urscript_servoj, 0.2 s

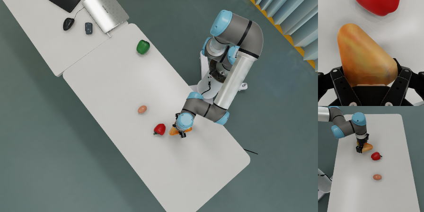R joints 147 -101 -105 -62 89 51, 410 376 47, 0 0 -100, 8 -100 0, 80. Camera 563 480 1413, -4 -18 -98, -99 14 1
servoj([2.5575, -1.7591, -1.8345, -1.0838, 1.5608, 0.8976])
rq_move(27)

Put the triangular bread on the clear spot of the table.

servoj([2.5211, -1.7167, -1.8875, -1.0717, 1.5622, 0.8612])
rq_move(28)
